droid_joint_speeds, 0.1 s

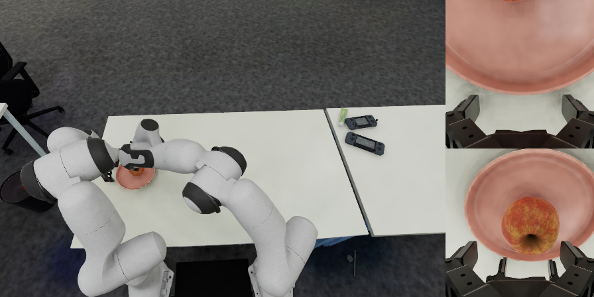R joints 49 46 -1 -86 31 149 69, 504 360 96, 4 43 -90, -100 0 -4, 85. L joints 24 28 2 -126 -3 152 75, 489 498 12, -2 -2 -100, -100 0 2, 85. Camera -134 -41 1138, 55 -3 -83, -5 -100 0

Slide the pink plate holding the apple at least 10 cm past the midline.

[-0.22, -0.56, 0.04, -0.83, 0.22, 0.18, -0.48, 0.00, -0.07, -0.04, -0.01, -0.07, 0.01, 0.04, -0.08, 0.00]
